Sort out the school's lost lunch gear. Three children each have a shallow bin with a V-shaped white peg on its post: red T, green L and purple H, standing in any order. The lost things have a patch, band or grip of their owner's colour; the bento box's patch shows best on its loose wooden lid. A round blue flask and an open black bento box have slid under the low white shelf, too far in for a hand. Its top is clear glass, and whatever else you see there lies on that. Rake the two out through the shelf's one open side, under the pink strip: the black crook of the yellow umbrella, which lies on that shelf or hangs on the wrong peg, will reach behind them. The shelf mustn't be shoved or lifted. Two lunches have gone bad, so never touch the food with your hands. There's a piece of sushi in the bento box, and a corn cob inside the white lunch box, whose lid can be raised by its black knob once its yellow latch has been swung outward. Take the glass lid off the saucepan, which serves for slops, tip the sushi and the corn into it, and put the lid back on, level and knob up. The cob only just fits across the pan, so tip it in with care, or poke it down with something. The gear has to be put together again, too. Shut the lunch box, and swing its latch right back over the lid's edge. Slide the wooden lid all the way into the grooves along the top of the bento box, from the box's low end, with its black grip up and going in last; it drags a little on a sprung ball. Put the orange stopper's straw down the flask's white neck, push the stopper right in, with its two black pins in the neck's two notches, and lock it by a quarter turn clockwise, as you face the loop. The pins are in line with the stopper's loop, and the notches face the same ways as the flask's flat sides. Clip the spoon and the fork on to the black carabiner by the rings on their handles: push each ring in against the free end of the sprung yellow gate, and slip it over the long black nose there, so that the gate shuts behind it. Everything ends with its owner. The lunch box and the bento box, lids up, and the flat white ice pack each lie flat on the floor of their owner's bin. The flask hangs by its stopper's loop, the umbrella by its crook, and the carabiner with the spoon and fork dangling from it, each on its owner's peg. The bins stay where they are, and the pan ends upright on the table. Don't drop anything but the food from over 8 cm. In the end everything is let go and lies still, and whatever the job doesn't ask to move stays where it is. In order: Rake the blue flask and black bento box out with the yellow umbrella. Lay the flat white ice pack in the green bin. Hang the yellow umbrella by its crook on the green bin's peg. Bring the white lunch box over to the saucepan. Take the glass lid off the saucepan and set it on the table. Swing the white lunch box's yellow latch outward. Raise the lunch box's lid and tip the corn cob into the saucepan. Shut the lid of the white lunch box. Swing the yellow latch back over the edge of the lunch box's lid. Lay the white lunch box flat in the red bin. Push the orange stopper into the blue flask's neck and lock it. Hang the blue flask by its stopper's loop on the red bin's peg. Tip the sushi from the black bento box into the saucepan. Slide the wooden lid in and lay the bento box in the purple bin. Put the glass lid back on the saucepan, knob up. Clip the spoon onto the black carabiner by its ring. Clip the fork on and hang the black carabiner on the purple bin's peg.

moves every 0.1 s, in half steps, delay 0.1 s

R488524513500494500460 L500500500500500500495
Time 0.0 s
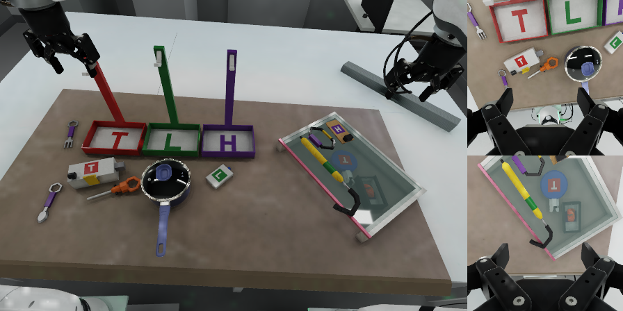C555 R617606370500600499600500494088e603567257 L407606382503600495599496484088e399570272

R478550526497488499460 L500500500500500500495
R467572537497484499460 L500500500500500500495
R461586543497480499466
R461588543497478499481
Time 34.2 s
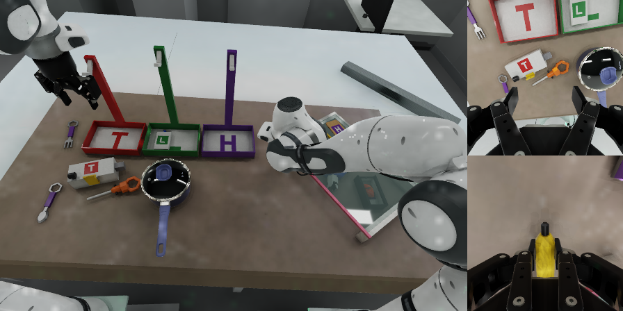C555 R557705382513599504472500596025e591579286 L401628378500600500599500484076e395568259

R464522555498530501490 L500500494
R450522542498524501490 L500502496
R436522530498518501490 L500504496
R417522507498508501490 L501506497
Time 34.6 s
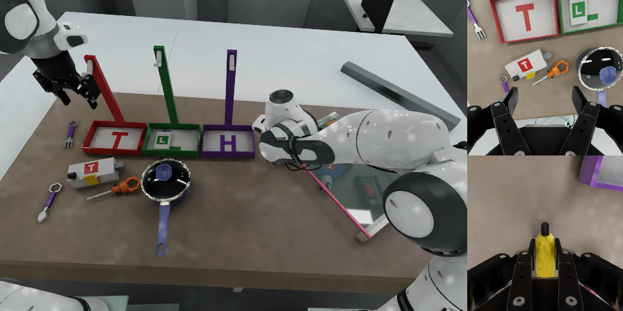C555 R552705388514599502484500599025e589582291 L401627377500600500599500484076e395568258

R406520492498502501490 L501506497
R415520487 L501506497
R415518487
R416518490
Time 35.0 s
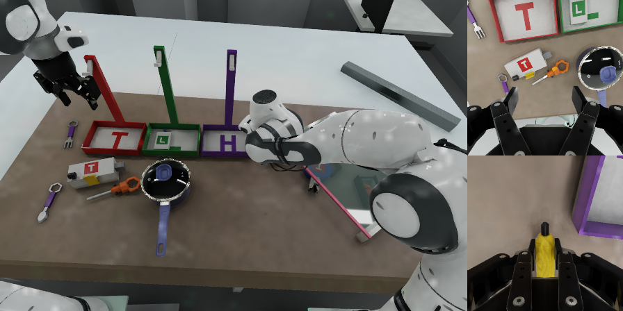C555 R540705386514599502485500599025e585585293 L401628377500600499599500484076e395568258

R413518494
R408520496
R405522495
R403524496 L500500504
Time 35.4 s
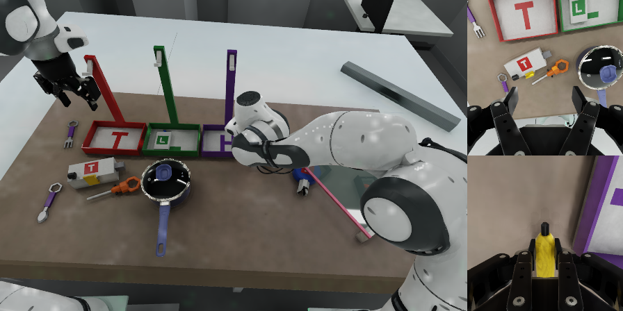C555 R528704383514599502485500599025e581586293 L401628376500600499599500484076e395568258

R404524497
R404524497
R404524497
R404524497
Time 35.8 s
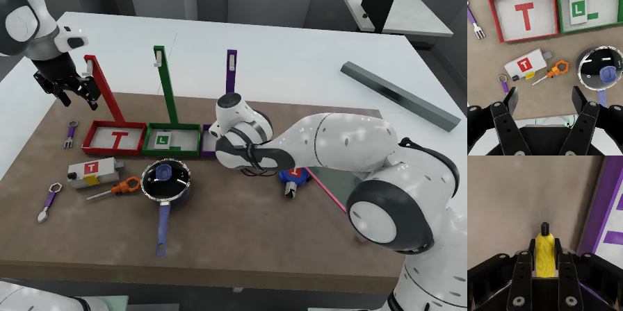C555 R514705380514599502485500599025e575590295 L401628377500600500599500484076e395568258

R430524502
R435524504
R441522504
R441522504
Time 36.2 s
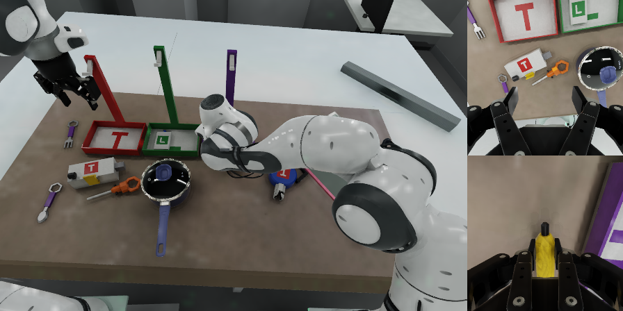C555 R503705378514599502485500599025e571593296 L401628377500600500599500484076e395568258

R453522506
R457522504
R463524504
R465524505
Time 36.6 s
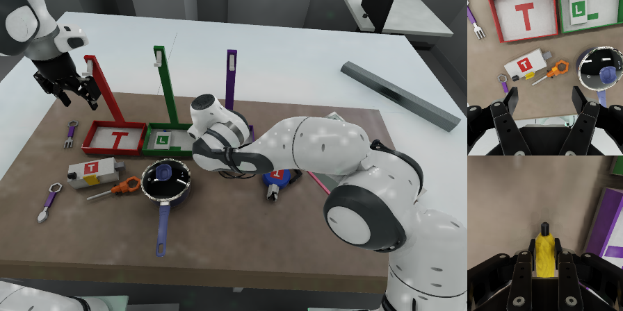C555 R497705378514599502485500599025e568596297 L401628377500600500599500485076e395568258

R467524504
R469524504
R471522503
R471522503
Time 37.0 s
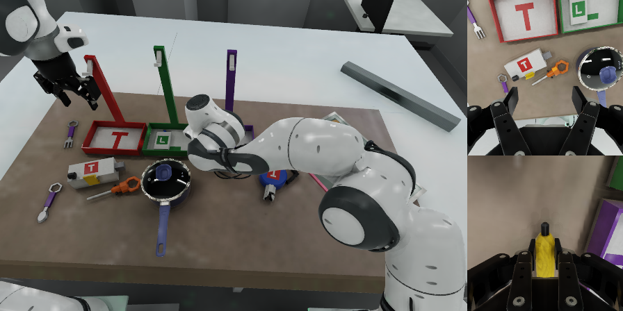C555 R494705377514599502485500599025e566597298 L401628377500600500599500485076e395568258

R474522504
R476524505
R481524506
R485524506
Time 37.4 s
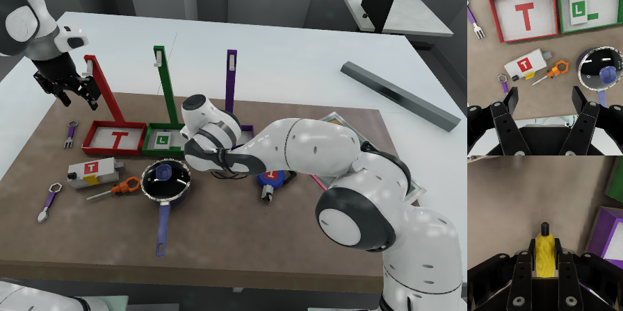C555 R492704377514599502485500599025e565598298 L401628377500600500599500485076e395568258

R487524505
R489524504
R489522504
R491518504
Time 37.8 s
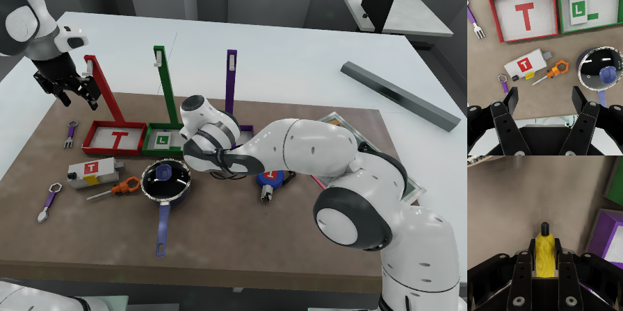C555 R491706377514599502486500599025e564600298 L401628377500600500599500485076e395568258

R493510503
R496502501
R498496501
R500494500
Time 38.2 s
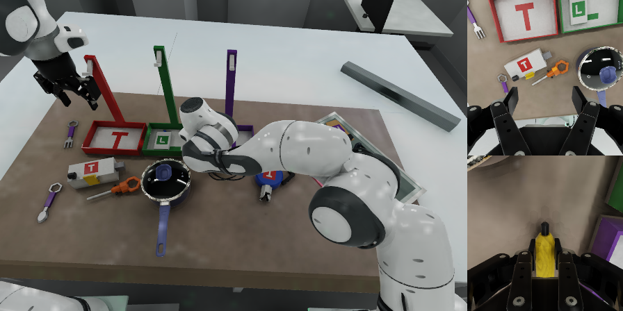C555 R490708378514599501486501599025e563602300 L401628377500600500599500485076e395568258

R502494499
R504496499
R504496499
R504496499
R504496499
R504496499
R504496499
R504496499
R504496499
R504498499
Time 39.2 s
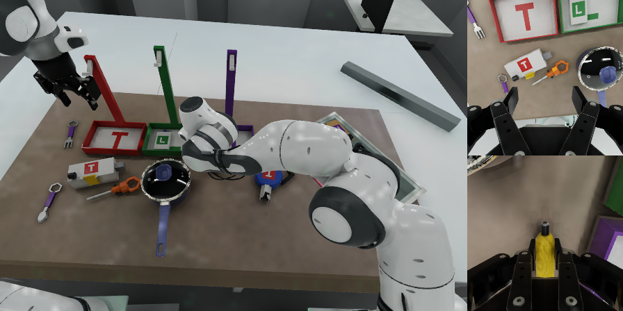C555 R490708378514599501486501599025e563602300 L401628377500600500599500485076e395568258

R506500498
R506500498
R505502496
R505502496
R506502498
R504502499
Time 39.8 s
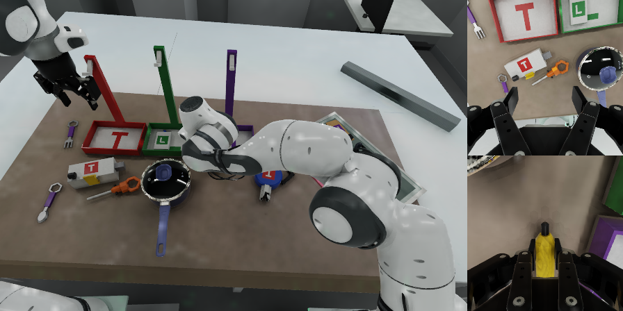C555 R490707378514599501486501599025e564601300 L401628377500600500599500485076e395568258

hold
hold
hold
hold
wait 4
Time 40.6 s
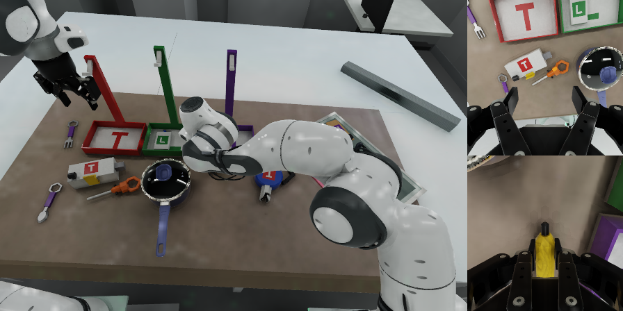C555 R490708377514599501486501599025e564601299 L401628377500600500599500485076e395568258

R501480504
R506460509
R506430509
R505404507
R503400503497498499490
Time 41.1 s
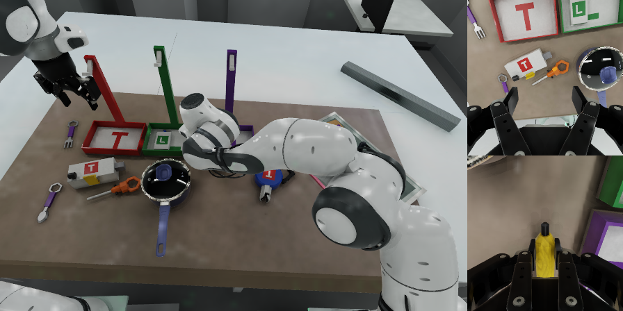C555 R491703379514599503486499599025e565599298 L401628377500600500599500485076e395568258

R499404498
R498430479494494502490
R500456461493492503490
R508480434490486502490
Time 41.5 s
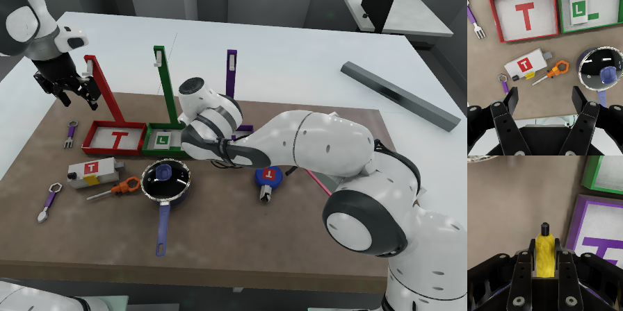C555 R492689380515599506484496599025e567594295 L401628377500600500599500485076e395568258

R522494409490482502490
R529498394490478502490
R523496413493484505490
R526492410493484505490
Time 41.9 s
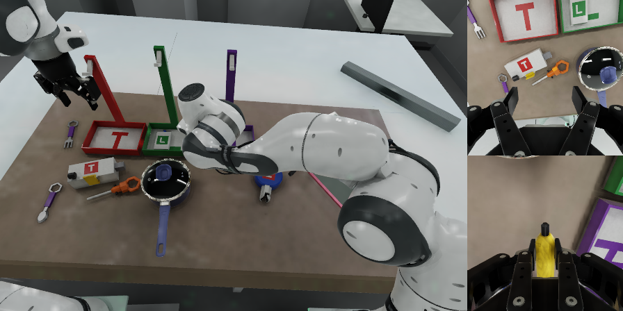C555 R494688371516599506475498597025e570588290 L401628377500600500599500485076e395568258

R527492407493482505490
R530494397493480505490
R522494416493484505490
R523492413493484505490
